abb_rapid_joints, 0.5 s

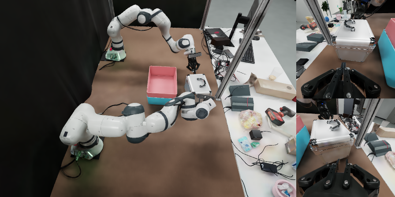R joints -11 74 51 -65 -5 153 -75, 806 -150 104, 28 71 -65, 95 -28 11, 25. L joints -4 52 -17 -79 -55 146 105, 770 200 105, 26 -72 -65, -95 -30 -4, 4. Camera 431 -981 1180, -5 62 -78, 100 8 0
T_ROB_R: MoveAbsJ [-10.6,74.0,50.5,-65.4,-5.0,153.1,-74.6], vmax, fine, tool0;
T_ROB_R: g_MoveTo 25.4;
T_ROB_L: MoveAbsJ [-4.2,52.3,-16.9,-78.8,-55.3,145.6,105.3], vmax, fine, tool0;
T_ROB_L: g_MoveTo 3.7;

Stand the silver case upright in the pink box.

T_ROB_R: MoveAbsJ [-4.2,76.0,49.5,-59.3,-5.1,152.3,-72.7], vmax, fine, tool0;
T_ROB_R: g_MoveTo 25.7;
T_ROB_L: MoveAbsJ [-9.4,56.0,-16.5,-72.8,-53.4,148.4,100.0], vmax, fine, tool0;
T_ROB_L: g_MoveTo 18.4;
